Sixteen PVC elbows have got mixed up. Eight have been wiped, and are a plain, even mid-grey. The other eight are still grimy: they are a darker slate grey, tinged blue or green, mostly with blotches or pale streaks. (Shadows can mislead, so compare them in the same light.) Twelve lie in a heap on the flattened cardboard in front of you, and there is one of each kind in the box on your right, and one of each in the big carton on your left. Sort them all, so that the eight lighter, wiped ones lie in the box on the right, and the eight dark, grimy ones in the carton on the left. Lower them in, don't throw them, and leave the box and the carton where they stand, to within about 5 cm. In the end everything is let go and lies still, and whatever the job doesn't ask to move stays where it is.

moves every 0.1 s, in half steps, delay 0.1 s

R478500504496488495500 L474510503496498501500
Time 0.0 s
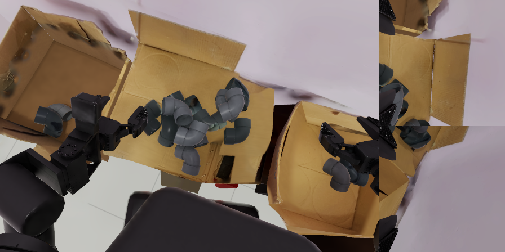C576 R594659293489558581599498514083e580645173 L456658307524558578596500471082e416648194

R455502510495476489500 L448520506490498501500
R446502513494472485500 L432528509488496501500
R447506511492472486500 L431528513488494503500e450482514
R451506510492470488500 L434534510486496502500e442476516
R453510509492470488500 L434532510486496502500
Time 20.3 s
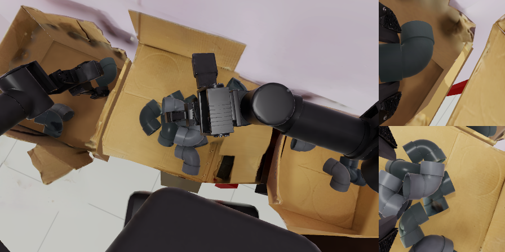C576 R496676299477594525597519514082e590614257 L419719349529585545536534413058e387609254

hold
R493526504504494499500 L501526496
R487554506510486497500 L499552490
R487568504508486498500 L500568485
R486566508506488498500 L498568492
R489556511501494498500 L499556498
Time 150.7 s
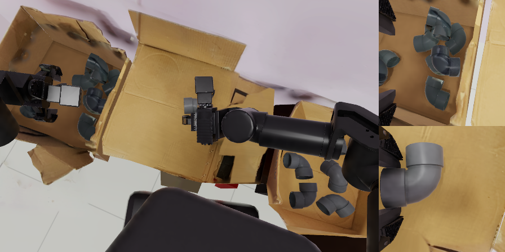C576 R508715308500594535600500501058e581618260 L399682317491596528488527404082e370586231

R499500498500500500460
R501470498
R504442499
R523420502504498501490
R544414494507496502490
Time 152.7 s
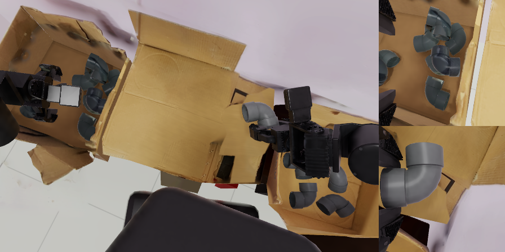C576 R554682294490588547598502517058e626593222 L399682317491596528488527404082e370586231

R564484482506494500490
R566486482506496500490
R566486484507496502490
R566492482507494502490
R567496481506494500490
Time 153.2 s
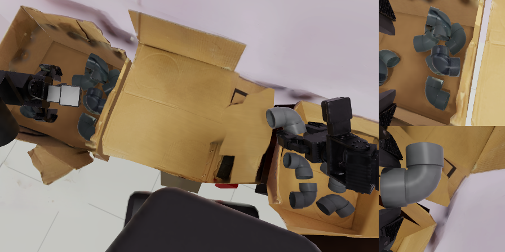C576 R572678290485584553597502524058e630584201 L399682317491596528488527404082e370586231

R566502477504496501490
R569504479504496501490
R569512479504496501490
R569518479504498501490
R564528478504498501490e494476479
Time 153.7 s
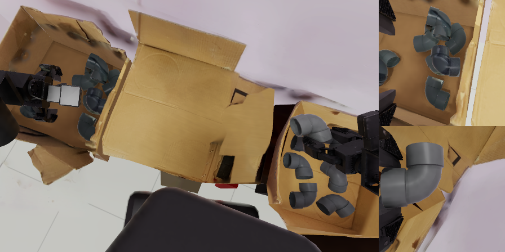C576 R589678285481580556595501530058e629577187 L399682317491596528488527404082e370586231

R563536480504496501490e498482492
R557546480504496501490
R555552483504498501490
R545560481502496501490
R541562484502496501490
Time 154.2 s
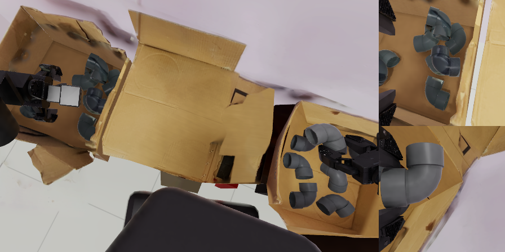C576 R602687281478577560594501534058e629575185 L399682317491596528488527404082e370586231

R524538489
R522536490500498500490
R519536495504496501490
R523542487
R514524492
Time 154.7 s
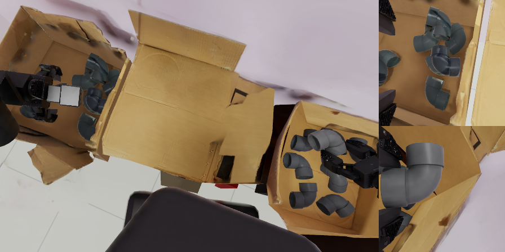C576 R608698280475575561593500537058e630580189 L399682317491596528488527404082e370586231

R509518495502498499490
R510518497
R510522493
R509518495
R506514498500498500490
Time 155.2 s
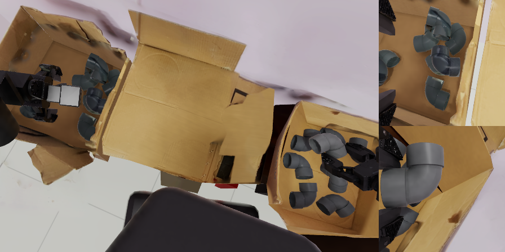C576 R611703278475575562593500538058e630583192 L399682317491596528488527404082e370586231

R505512496
R506510498
R505512496502498501490
R506510498
R505508495
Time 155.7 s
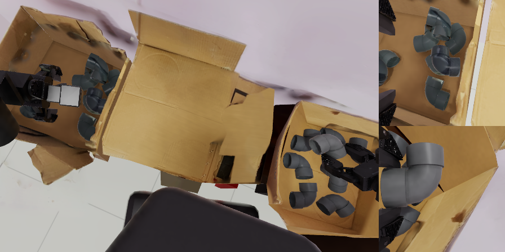C576 R613706278474574562592500539058e630585194 L399682317491596528488527404082e370586231

hold
hold
hold
R498524501
R498546501
R501554496
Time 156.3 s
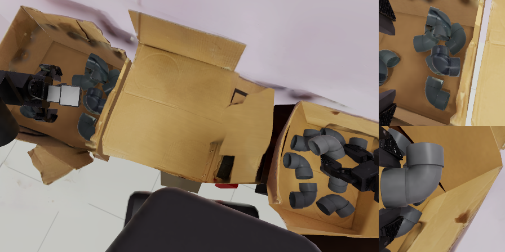C576 R613710278473574562592500539058e630588196 L399682317491596528488527404082e370586231

R507552494
R507544496
R505536496
R506526498
R504520499
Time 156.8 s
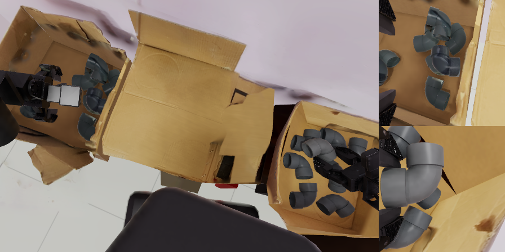C576 R613721278473574562592500539058e629596202 L399682317491596528488527404082e370586231

R504510499499502498514
R502502499499502498514
R500500500500500500512
R504498501500500500506
R504500501
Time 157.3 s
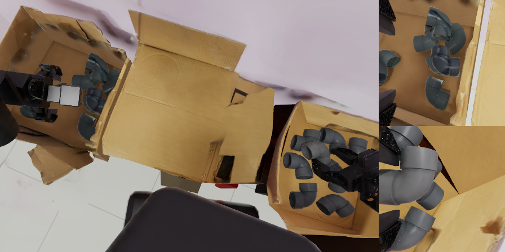C576 R613723277474574562592500539069e628598203 L399682317491596528488527404082e370586231

hold
hold
hold
R506474486
R513450472
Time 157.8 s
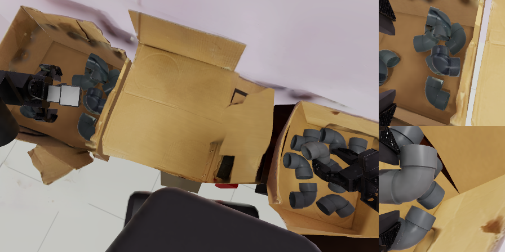C576 R613722277474574562592500539071e628596202 L399682317491596528488527404082e370586231

R514422469
R506404476
R494390493502500501512
R483386507502500501512
R475382515502498501509
